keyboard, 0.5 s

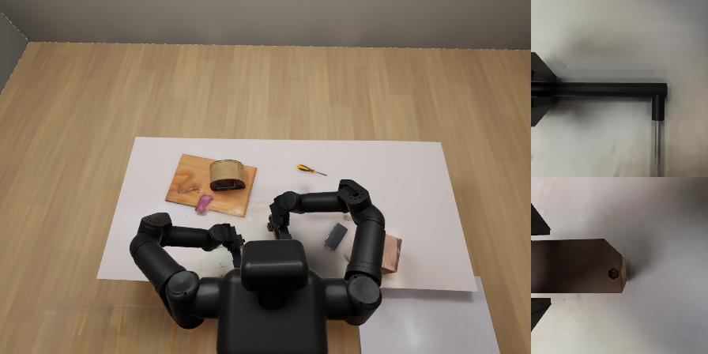R 37 1278 301, 0 100 -2, -96 0 -29, 59. L -163 1359 224, 3 100 1, -95 3 -30, 13. Camera 1375, -2 92 40, 100 2 0

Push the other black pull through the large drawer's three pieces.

R> r40 w1 L> d17 r42 w12 l10 x13
